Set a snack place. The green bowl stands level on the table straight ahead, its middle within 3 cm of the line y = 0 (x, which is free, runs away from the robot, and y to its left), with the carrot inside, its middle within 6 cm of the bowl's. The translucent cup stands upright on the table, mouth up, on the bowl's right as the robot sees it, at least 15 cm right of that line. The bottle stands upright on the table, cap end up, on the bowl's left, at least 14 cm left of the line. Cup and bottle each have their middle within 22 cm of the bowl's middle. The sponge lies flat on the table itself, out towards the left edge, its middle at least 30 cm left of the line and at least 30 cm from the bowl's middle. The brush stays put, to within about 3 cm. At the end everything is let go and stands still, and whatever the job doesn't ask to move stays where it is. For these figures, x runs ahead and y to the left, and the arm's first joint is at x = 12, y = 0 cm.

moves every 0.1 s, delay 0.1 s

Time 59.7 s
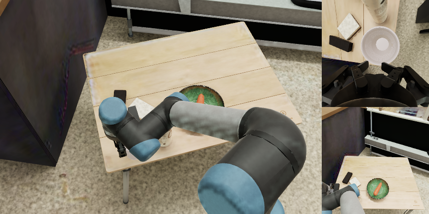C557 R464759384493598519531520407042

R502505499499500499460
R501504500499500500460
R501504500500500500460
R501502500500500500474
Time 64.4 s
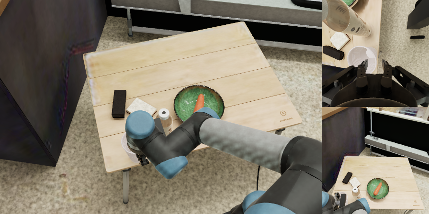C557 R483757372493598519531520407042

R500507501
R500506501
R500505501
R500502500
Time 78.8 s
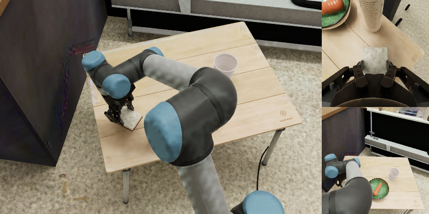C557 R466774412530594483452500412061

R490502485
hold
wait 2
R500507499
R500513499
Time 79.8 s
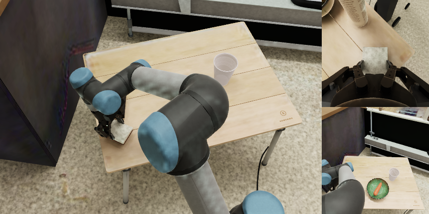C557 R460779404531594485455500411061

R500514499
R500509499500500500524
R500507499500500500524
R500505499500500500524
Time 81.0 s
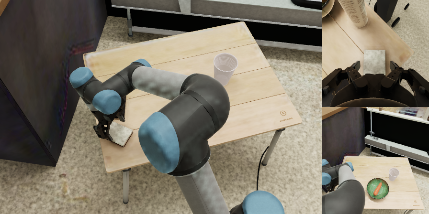C557 R460777403530594484455500411085

R499482501
R500482500
R500482500
R499482501
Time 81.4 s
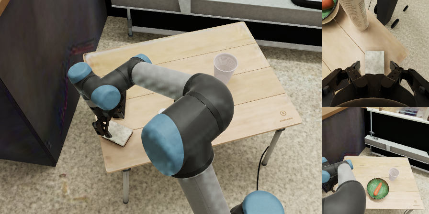C557 R460771403530594484455500411085

R499482501
R499484501
R500491500
R499496501
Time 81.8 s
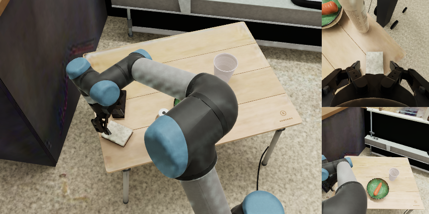C557 R460766403530594484455500411085

hold
hold
hold
hold
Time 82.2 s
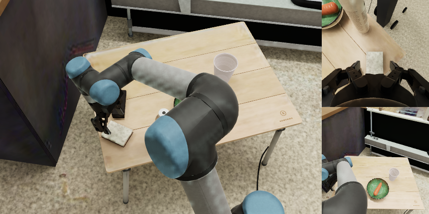C557 R460765404530594484455500411085

hold
hold
hold
hold
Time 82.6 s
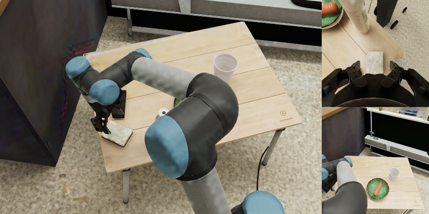C557 R460765404530594484455500411085

hold
hold
hold
hold
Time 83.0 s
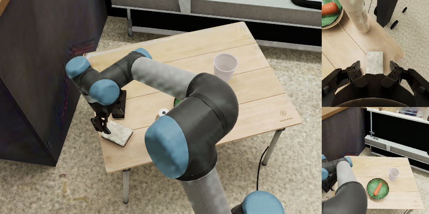C557 R460765404530594484455500411085

done
